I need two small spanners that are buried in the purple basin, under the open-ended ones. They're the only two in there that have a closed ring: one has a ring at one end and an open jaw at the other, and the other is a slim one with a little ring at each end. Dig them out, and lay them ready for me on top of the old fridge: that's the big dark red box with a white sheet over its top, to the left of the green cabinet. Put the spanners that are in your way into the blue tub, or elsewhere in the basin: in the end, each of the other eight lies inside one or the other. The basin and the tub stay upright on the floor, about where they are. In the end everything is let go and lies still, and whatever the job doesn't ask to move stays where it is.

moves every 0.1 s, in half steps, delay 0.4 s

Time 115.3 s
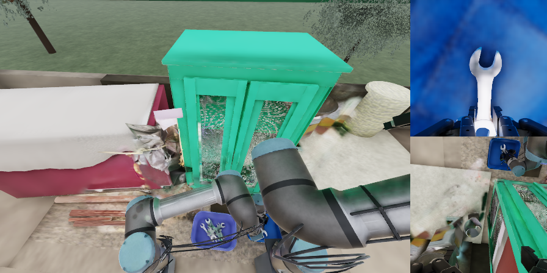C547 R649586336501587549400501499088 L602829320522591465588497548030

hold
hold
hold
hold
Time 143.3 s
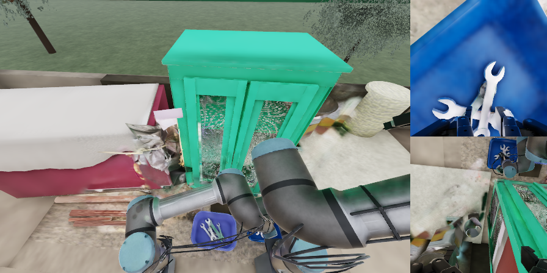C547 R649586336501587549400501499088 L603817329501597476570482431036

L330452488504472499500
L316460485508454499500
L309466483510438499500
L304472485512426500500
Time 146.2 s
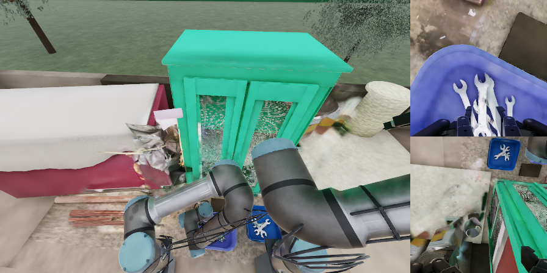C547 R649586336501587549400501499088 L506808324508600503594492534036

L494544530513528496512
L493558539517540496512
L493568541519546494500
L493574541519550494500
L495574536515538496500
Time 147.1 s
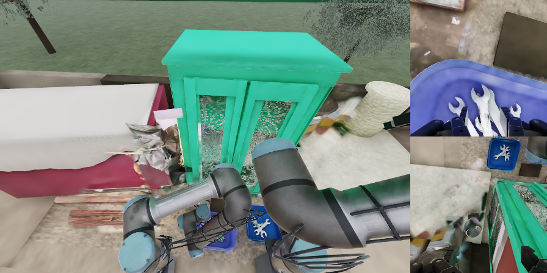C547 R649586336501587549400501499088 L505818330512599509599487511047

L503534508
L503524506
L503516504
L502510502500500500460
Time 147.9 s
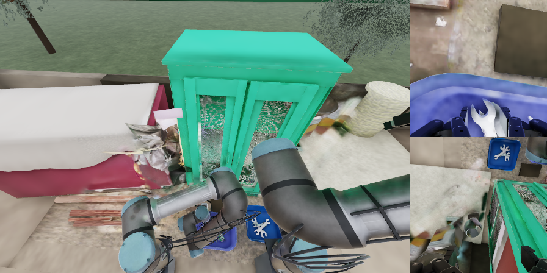C547 R649586336501587549400501499088 L505828334513599511599486504047

L500500500500500500465
L500500500500500500465
hold
hold
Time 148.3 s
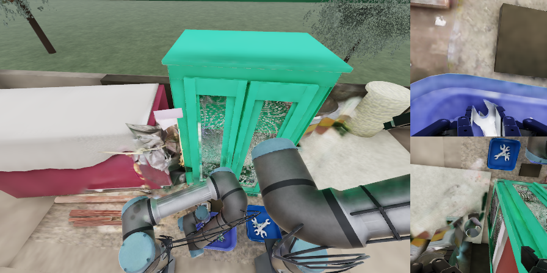C547 R649586336501587549400501499088 L505828334513599511599486504035

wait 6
L500486500
L500474500
L500446500
L500424498
L502394498
L504372497
L523364491498496502490
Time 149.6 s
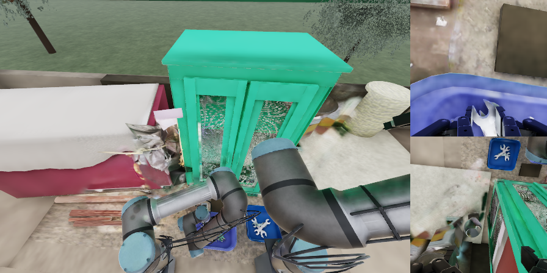C547 R649586336501587549400501499088 L505825334513599511599487504035

L542364487498492504490
L577382480493482507490
L606400475489474511490
L633420469486468512490
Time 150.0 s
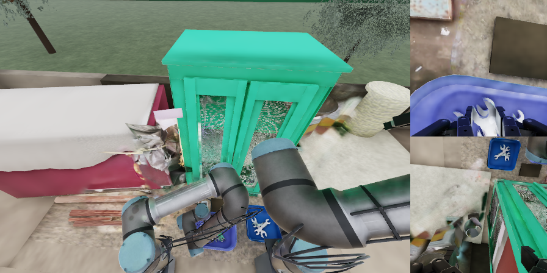C547 R649586336501587549400501499088 L506812333513599511599487505035

L649434467484464516490
L649446467484466514490
L641452470484470512490
L618462473489476509490
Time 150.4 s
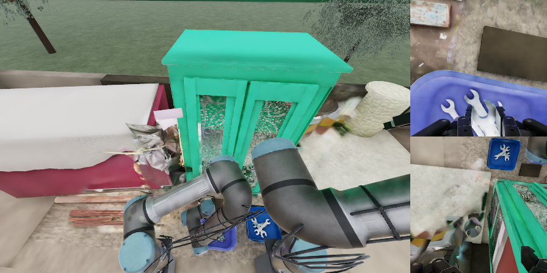C547 R649586336501587549400501499088 L517799330507599508599491514035

L600468478491482507490
L569478485494488503490
L545486492496492501490
L527490495
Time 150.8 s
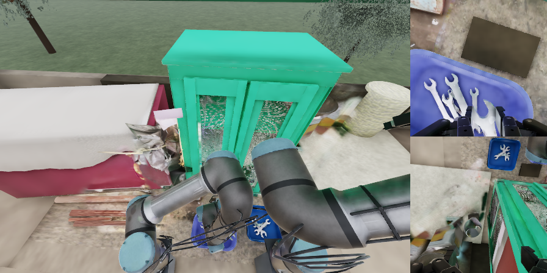C547 R649586336501587549400501499088 L533794327501600502596498527035

L514494498
L510496499
L506496499
L506498499
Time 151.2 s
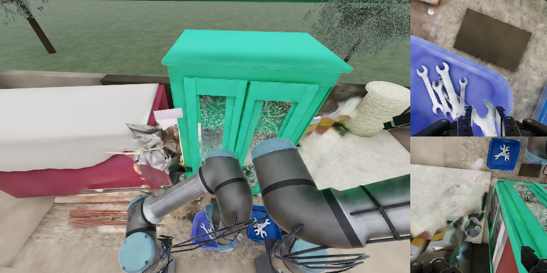C547 R649586336501587549400501499088 L539792325500600500595500531035

hold
hold
hold
hold
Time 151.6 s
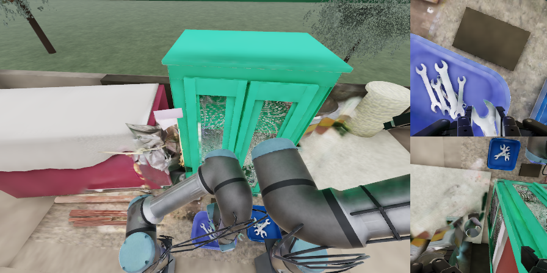C547 R649586336501587549400501499088 L540792325500600500595500532035

hold
L517504506
L535508511500502498490
L564514516501502494490
L586520521501502492490
L615528529502500488490
L637532534502500484490
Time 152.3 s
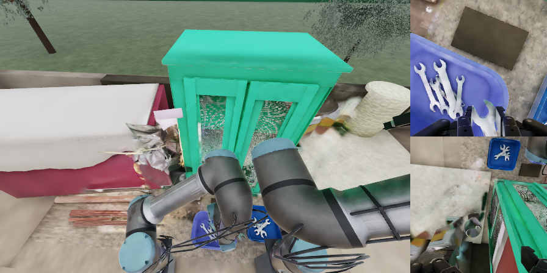C547 R649586336501587549400501499088 L542792326501600500595500532035

L658540538501500480490
L674546542501500478490
L684552544501500478490
L688558544501500478490
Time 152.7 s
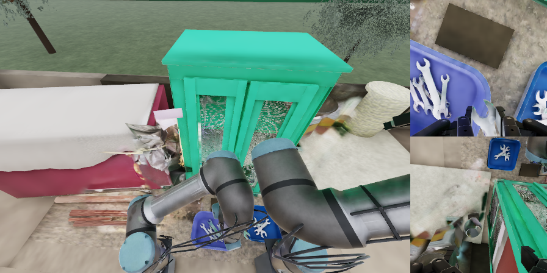C547 R649586336501587549400501499088 L556794329506600500595494531035

L676572543500500482490
L664586539500500486490
L633602533501500490490
L606616526
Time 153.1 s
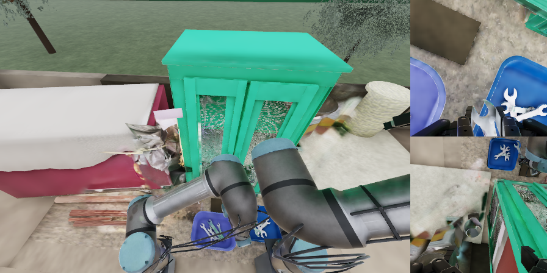C547 R649586336501587549400501499088 L576799333514599501594486531035

L570618517
L545614510
L526598505
L514580502
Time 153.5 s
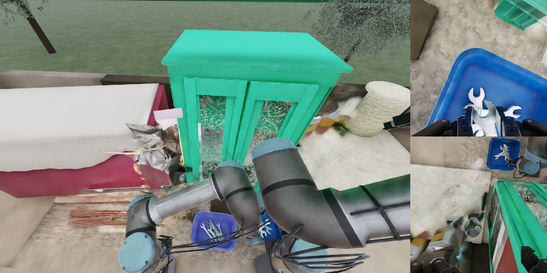C547 R649586336501587549400501499088 L596811338521598501593480531035

L506556501500500502514
L500536500500500502511
L498522500500500502511
L496514499500500502511
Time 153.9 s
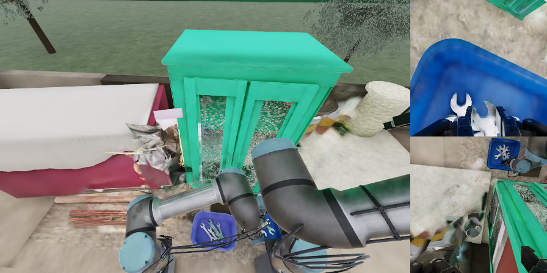C547 R649586336501587549400501499088 L601822339521598501593479531035

L496510499500500502508
L494508499
L494506499
L496504499
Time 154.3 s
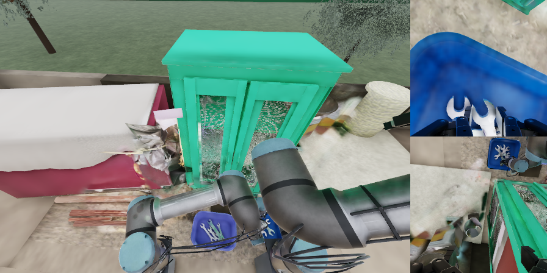C547 R649586336501587549400501499088 L602825339521598501593480531046

hold
hold
hold
hold
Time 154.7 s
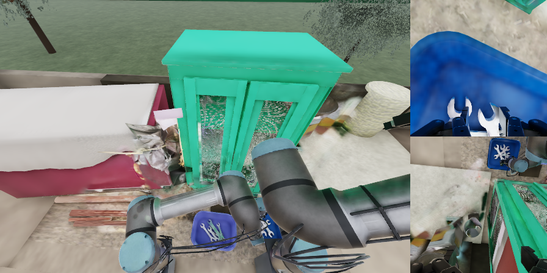C547 R649586336501587549400501499088 L601826339520598501593480531046

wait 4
L496478501
L492458501
L476426499
L464400499
L430392497500500498482
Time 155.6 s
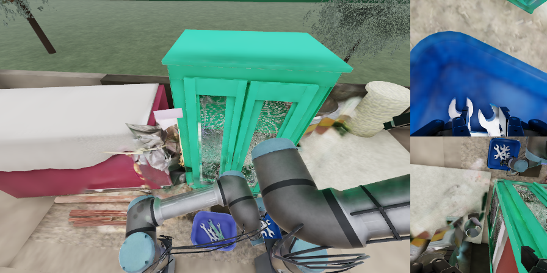C547 R649586336501587549400501499088 L601826339520598501593481531046

L402390497500500498482
L364408495498500502482
L336424491497502506490
L315440480492504515500
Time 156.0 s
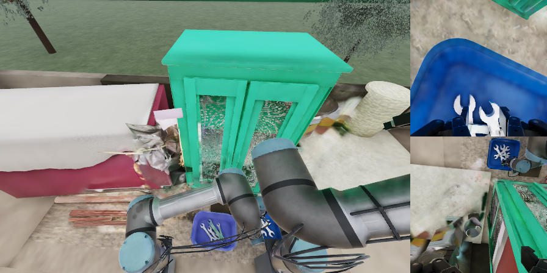C547 R649586336501587549400501499088 L596816339520598501593480531046

L302452471489506523500
L301464448486508530500
L303474430483508538500
L318488408483508540500
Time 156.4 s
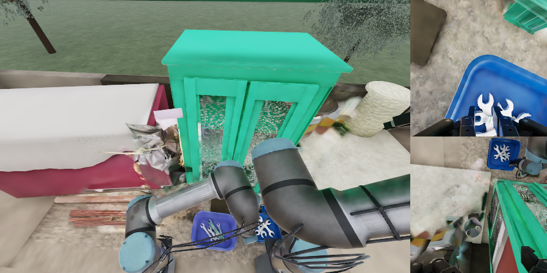C547 R649586336501587549400501499088 L578807338518598500594483530028

L330498394485508540500
L352510398485508534500
L368518411488508531500
L391524436491506523500
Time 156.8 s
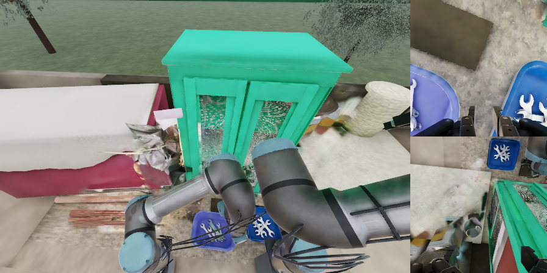C547 R649586336501587549400501499088 L554803330503600493596499528028

L411526456494504517500
L437522472496502512500
L460516485497502508500
L477510491
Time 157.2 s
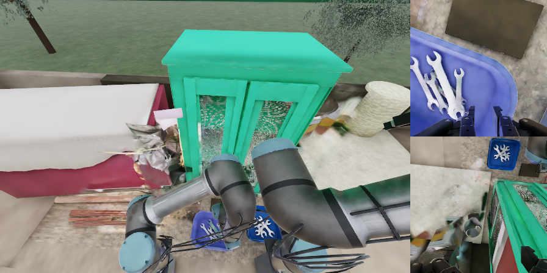C547 R649586336501587549400501499088 L539805320491599489596512525028

L489506495
L494504497
L496502498
hold
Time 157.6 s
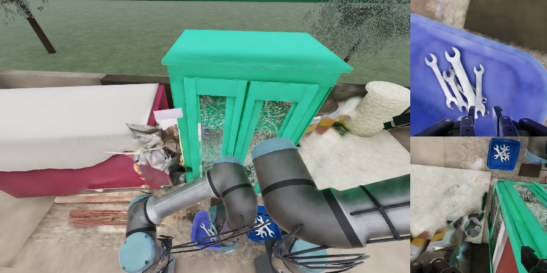C547 R649586336501587549400501499088 L532807317486598487596517524028

hold
hold
hold
L498514502
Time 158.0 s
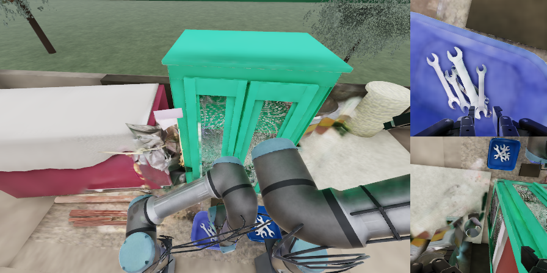C547 R649586336501587549400501499088 L532808316485598487596517523028

L494530501
L492548501
L492562501
L490572501
L490578499
L490576499
L492570497
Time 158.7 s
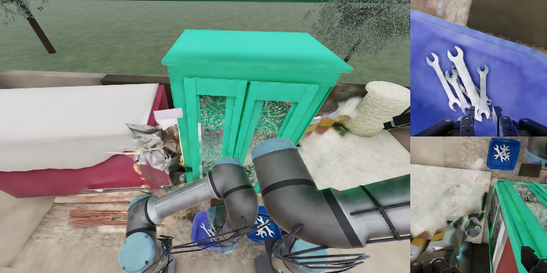C547 R649586336501587549400501499088 L530813316485598487596518523028

L492560497
L494552497
L496540498
L498532498
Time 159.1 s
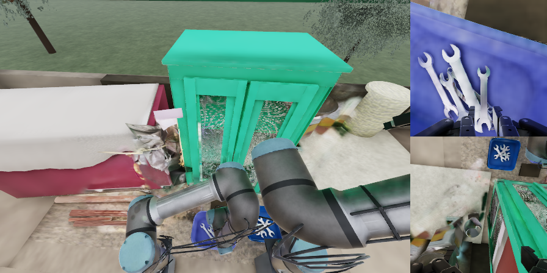C547 R649586336501587549400501499088 L529822316485598487596518523028

L500522498
L502516500
L502508500500500498472
L504504501500500498472
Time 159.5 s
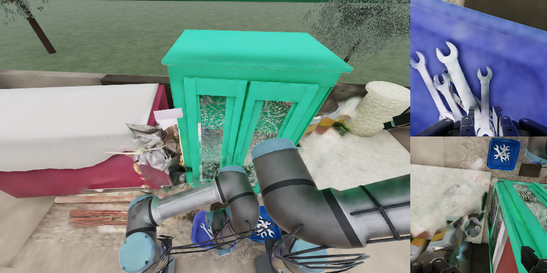C547 R649586336501587549400501499088 L528827315485598487596518523028

L504502501500500498472
hold
L502500500500500500485
L502500500500500500485
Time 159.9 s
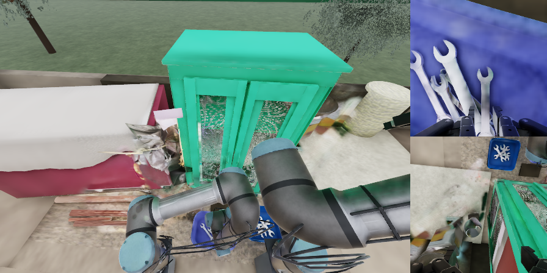C547 R649586336501587549400501499088 L528828315485598487596518523022

L502500500500500500485
hold
hold
hold
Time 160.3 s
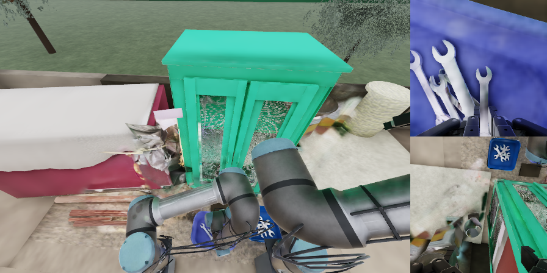C547 R649586336501587549400501499088 L528828315486598487596517523015

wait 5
L500488500
L500474502
L502448502
L504424502
L505394505
L507372505
L522364505504500497490
L538366505507498493490
L560386506516498484490
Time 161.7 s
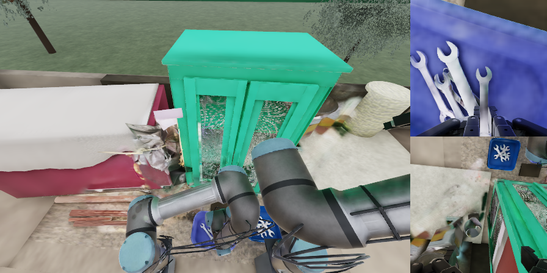C547 R649586336501587549400501499088 L528822315485598487596517523015

L578408506523498475490
L580434504523498475490
L580456504521498477490
L558472501514498482490
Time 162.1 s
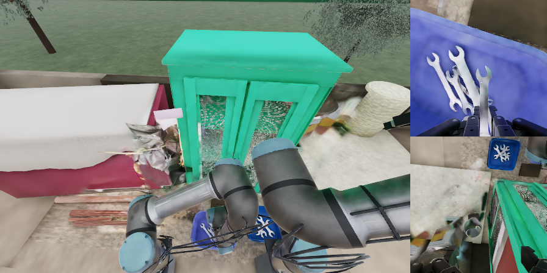C547 R649586336501587549400501499088 L533805316488599489596514524015

L540484501509500489490
L522490501505500493490
L512494502
L506496501
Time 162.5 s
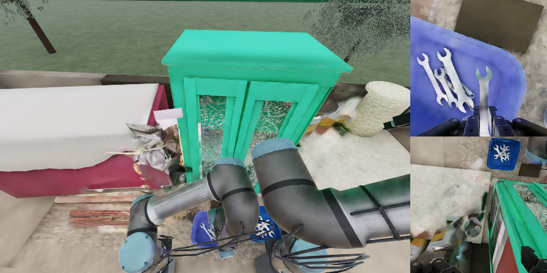C547 R649586336501587549400501499088 L541799316498600498597503525015

L504498502
hold
hold
hold
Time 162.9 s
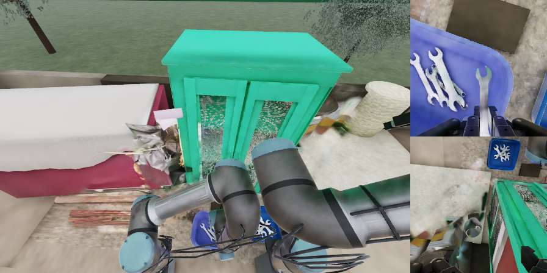C547 R649586336501587549400501499088 L543798316500600500597500525015

hold
hold
L518502500
L538504503502500496490
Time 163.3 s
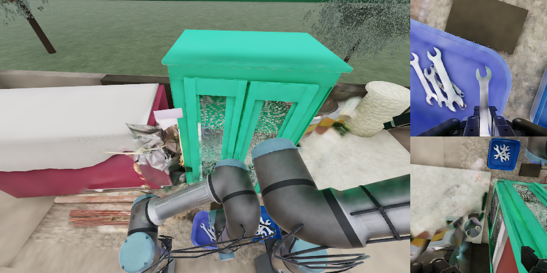C547 R649586336501587549400501499088 L544798316500600500597500525015

L570508505505500493490
L596510506507498489490
L626518506510498483490
L648522509513498479490
L672528510513500475490
L688534510516500472490
L686546510513500475490
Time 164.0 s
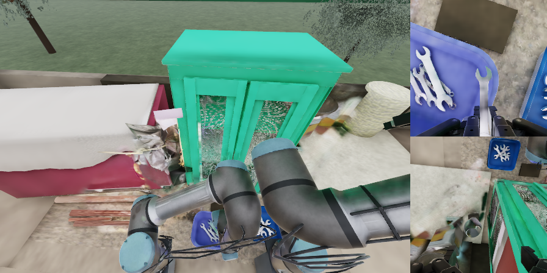C547 R649586336501587549400501499088 L555799317505600503597494525015

L680558511511500479490
L654578510508500487490
L628598508505500493490
L592604508
